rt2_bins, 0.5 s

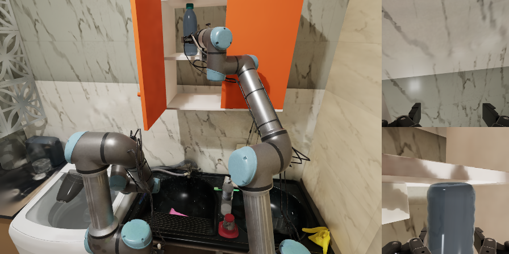R 517 161 979, 86 50 -2, -50 86 -2, 66. L 406 527 507, 84 24 48, -25 97 -5, 88. Camera -545 1 996, 90 14 -41, 15 -99 0

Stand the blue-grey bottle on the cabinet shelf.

0 131 129 126 128 128 128 180 128 128 128 128 128 128 0
